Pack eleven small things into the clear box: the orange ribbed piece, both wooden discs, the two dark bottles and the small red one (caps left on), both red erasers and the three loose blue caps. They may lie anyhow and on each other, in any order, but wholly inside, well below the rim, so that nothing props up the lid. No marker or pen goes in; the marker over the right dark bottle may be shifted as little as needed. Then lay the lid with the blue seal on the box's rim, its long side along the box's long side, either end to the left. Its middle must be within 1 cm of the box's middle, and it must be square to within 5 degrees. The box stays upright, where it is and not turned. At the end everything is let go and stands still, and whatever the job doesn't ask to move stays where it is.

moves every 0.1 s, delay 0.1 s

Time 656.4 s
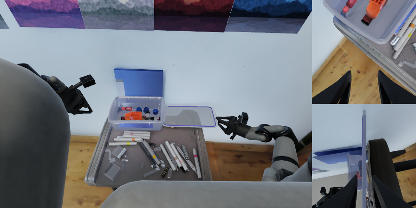C545 R575639368428521566510597480011e579591274 L434611357537589527559500420037e413522266

R499501500500500500489
R500501500500500500489
R499501500500500500489
hold
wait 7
R502498500 L506502501500502501517
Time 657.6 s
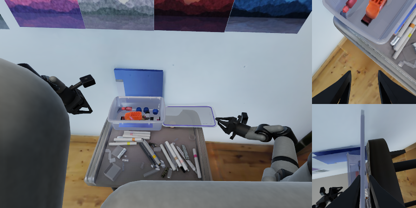C545 R575639368428521566511598480011e579591274 L434611357537589527559500420041e414523267

R505494500 L513502501499503502517
R511488497 L528503502497507504510
R514483494 L540503505496511505500
R515480487501500501490 L555503507495515507500
R514480480501499502490e506507484 L563504508494517509500
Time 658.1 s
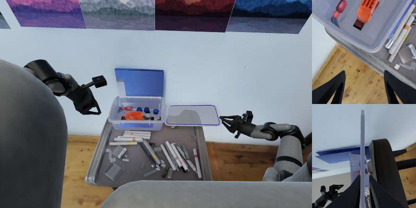C545 R579642366427522565512597481011e581602271 L447621357531593518550500414053e419534272

R509485467503497503490e510512470 L570503509495518510500
R503490456504494502490 L570502509496518510500
R501495448504493502490 L568502509497518510500
R498496447504492503490 L567503510498518511500
R497494448505492504490 L566503509498518512500
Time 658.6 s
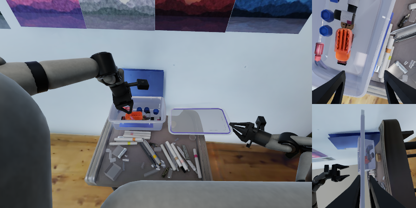C545 R581635343420511559507599491011e588605252 L483624361514599502518499402053e436540291

R498493449505492504490 L568502509498518512500
R498493454505493503490e530486451 L567503509500518511500e555509531
R499494458504494503490e530481455 L566506509501517511500e558510526
R499496464503494503490 L558521505500515510500
R499496471502495502490 L552531504500514509500
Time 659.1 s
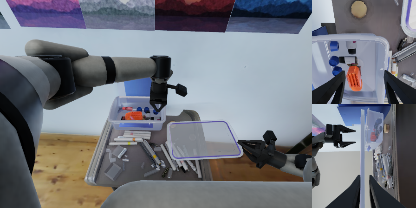C545 R579631322413502550501600498011e599600232 L512628367493600501490500401053e461545304

R499497481502497501490 L540537502500511506500
R502497488e515486487 L530542498500507504500
R502497495e516486493 L520537498500505503500
R501500498 L513532499500504502500
L510521499500503501500
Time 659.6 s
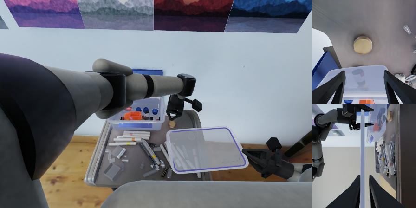C545 R579621316413502550502600499011e601586225 L522635368487599502479499402053e476544307

L510514499
L506507500
Re506496501 L503503501
Re506496501 L502501501
L502501502
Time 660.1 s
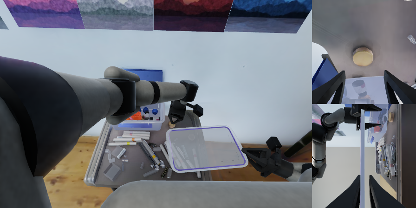C545 R579621317413501550501600500011e602585225 L523639367486599502478498403053e480547307

L502501501
L502500501
hold
hold
hold
hold
